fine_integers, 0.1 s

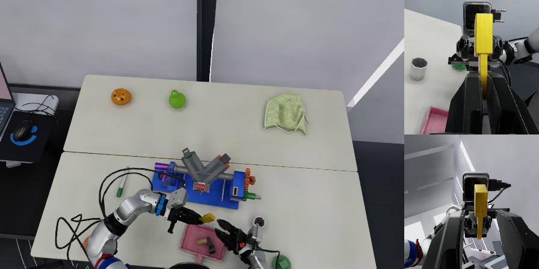R 205 -59 235, 38 69 62, 91 -16 -37, 27. L 218 -5 236, -24 -95 -20, -92 16 37, 5. Camera 39 -18 1109, 47 3 -88, 6 -100 0
20534,-5886,23520,-9518,-2817,-14602,2697,21766,-482,23554,13711,-11969,6698,482

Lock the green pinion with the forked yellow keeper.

20541,-5893,23518,-9518,-2815,-14607,2612,21802,-532,23622,13690,-11947,6733,0
